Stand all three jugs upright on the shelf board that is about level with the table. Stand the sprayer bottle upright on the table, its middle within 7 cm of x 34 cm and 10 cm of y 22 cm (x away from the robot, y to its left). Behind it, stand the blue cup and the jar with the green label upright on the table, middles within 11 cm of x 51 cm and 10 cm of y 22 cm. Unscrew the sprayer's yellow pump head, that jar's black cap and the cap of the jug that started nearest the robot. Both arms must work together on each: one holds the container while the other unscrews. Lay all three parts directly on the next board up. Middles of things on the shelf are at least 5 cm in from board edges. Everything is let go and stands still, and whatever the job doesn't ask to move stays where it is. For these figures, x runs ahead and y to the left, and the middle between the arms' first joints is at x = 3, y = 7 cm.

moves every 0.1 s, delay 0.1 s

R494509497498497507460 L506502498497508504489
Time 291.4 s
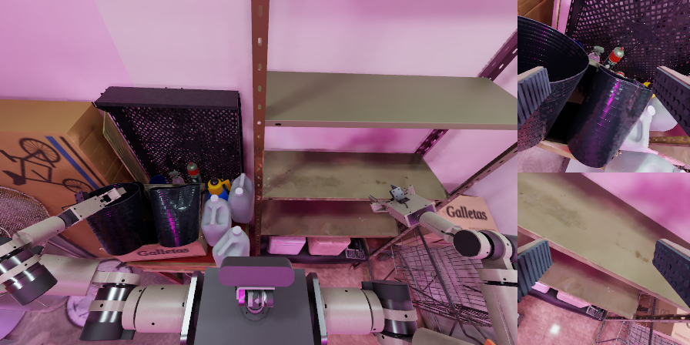C551 R612651354499560580587461530076e624621228 L383653346502561579586458530076e334645275

R488518495496495514460 L511505497494516508488
R482528492493492522460 L516508495491524511492
R478535489491490528479 L521509493489530515500
R477536489491489529494 L522509493488531515500
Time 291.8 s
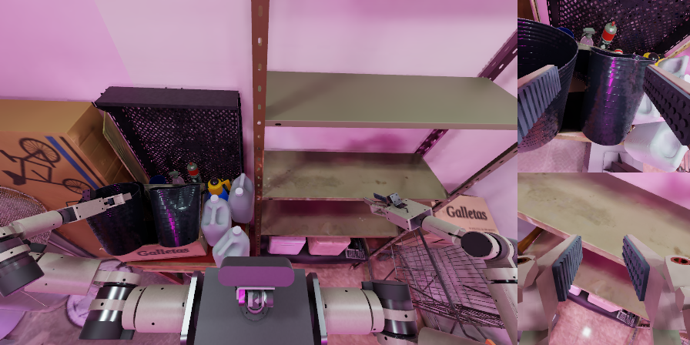C551 R606659351480562575591483539034e634623229 L388655345513569571595471510065e334645277

R476536489492489529500 L522510493488531515500
R476536489491489530500 L522510493488531516500
R476535488491489530500 L522510493487532516500
R476536488491490529500 L522510493488532515500
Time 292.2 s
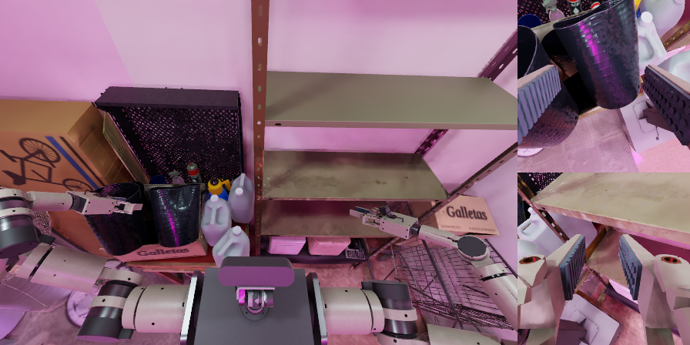C551 R595677346437551559577534554028e663643238 L399660341524587543591495459065e343637286

R476535488491489530500 L521510493488531515500
R476534488491489530500 L521511494490532515500
R476534489491489530500 L522511496491532514500
R474531488492488527500 L521512497492532512500
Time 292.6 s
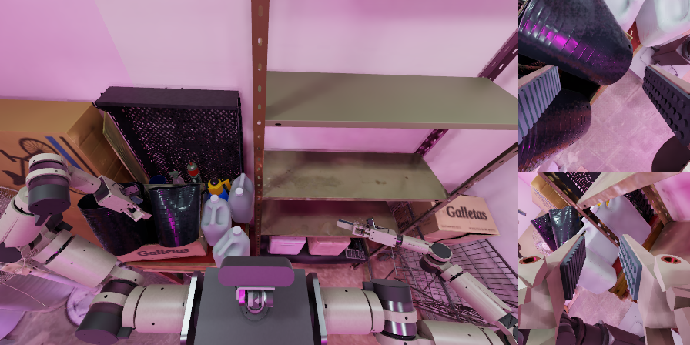C551 R584693341411522541543571556028e680674250 L408665337517597517560503420065e356629297

R473530488492488525500 L522513498492534511500
R469525487492487522500 L521514499494534510500
R464520486493486518500 L521514501495534509500
R459514485496484514500 L521515502496535507500
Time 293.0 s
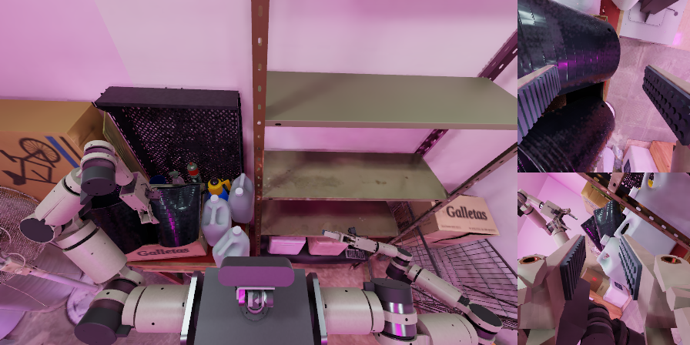C551 R571705335403491521503586552028e681699264 L417670337505600501510500401065e371627309

R456509484497483512500 L522516503497535505500
R452503484498483508500 L521516504497536504500
R449501483499483505500 L521517505497536503500
R450500485498486503500 L522518507498536501500
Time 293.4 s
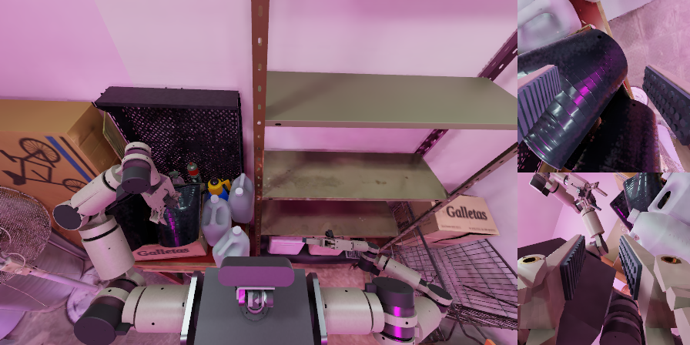C551 R551709328403476496477587545028e672721283 L426677338496600496456495411065e382631318

R450500487496489502500 L522519508498537499500
R452502490495494500500 L521519508498537498500
R453503492493497498500 L521519508498538498500e513511512
R455504494491501496500 L523518507499537499500e516510510
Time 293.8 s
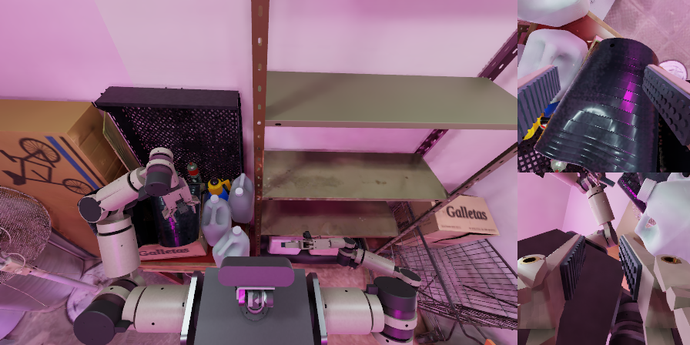C551 R529710324404475486471589535028e659731298 L436685342496600496413494451065e390637326

R456505496490504494500 L524517506499534499500
R457505496490505494500 L530514503498531498500
R457505497490506493500 L535510500498528497500
R457505497489507493500 L542505496499523497500
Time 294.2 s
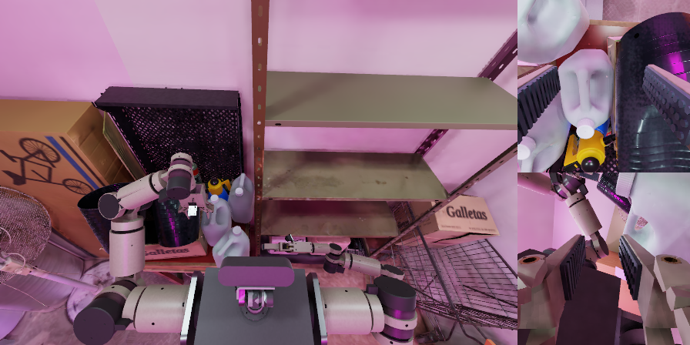C551 R509713324401483497483596522028e647738304 L449691344497600497400497501065e399641329

R457505497489507493500 L547501493499519497500
R457505496489506494500 L550498491499516497500
R457504496489506494500 L554497489499514497500
R469503497492504495500e464501516 L539497491499510497500
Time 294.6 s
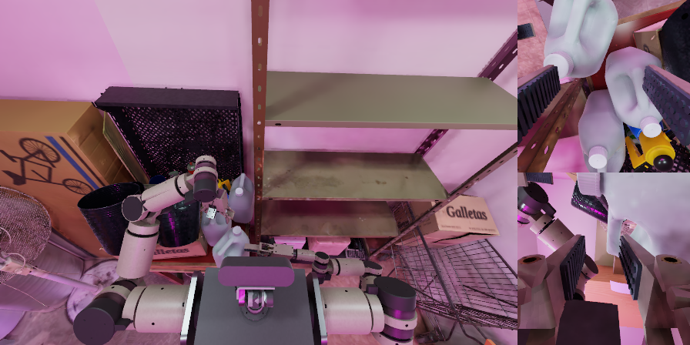C551 R490717324401496511496600506028e631743310 L470691341501600495404502529065e416642328

R480500496496502498500e477497512 L524499494500507498500
R490501499 L512499497500504499500
R498499499 L503500499
hold
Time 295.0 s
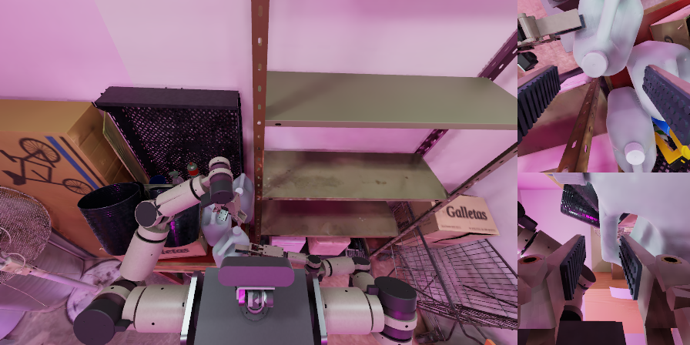C551 R483717323401500514500600500028e620744313 L479691339503600495407505537065e426642324

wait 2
R493503500500502500500
R486505501500503500500
R483503501
R482501502500501500500
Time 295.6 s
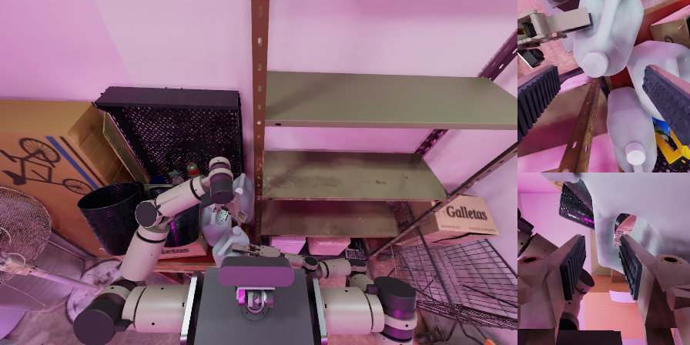C551 R479718324401500517500600500028e616746312 L479691339503600495407505537065e426642324

R483500502
R484500502
R489500502
R493499501
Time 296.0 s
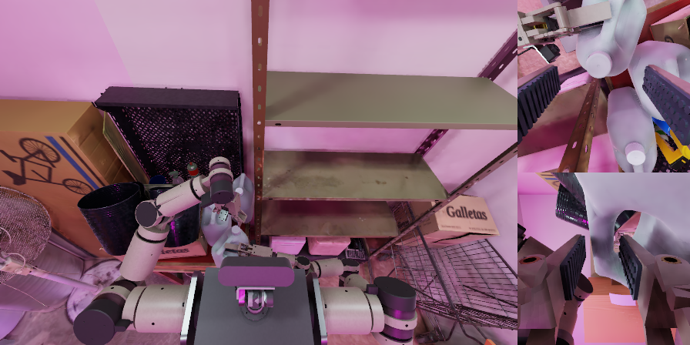C551 R472719325402500518500600500028e609746312 L479691339503600495407505537065e426642324

R497499500500500500472
R499500500500500500472
R500500500500500500484
R500500500500500500490
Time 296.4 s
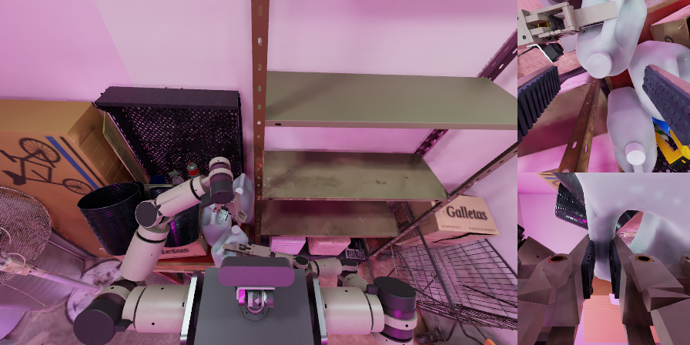C551 R470719325402500518500600500011e608746312 L479691339503600495407505537065e426642324

R500500500500500500490
R500500500500500500490
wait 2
R500496500
R500493500
R500493499
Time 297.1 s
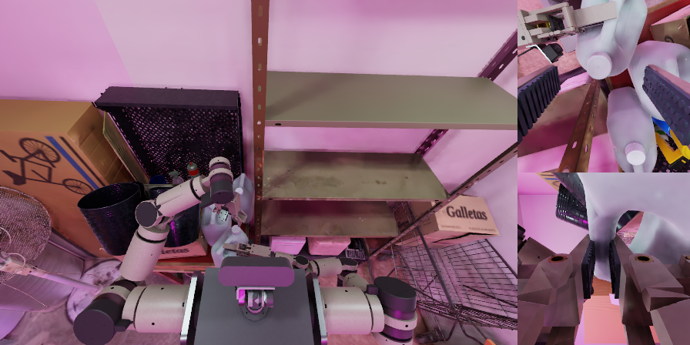C551 R470718325402500518500600500011e608745313 L479691339503600495407505537065e426642324

R500494500
R500496500
hold
hold
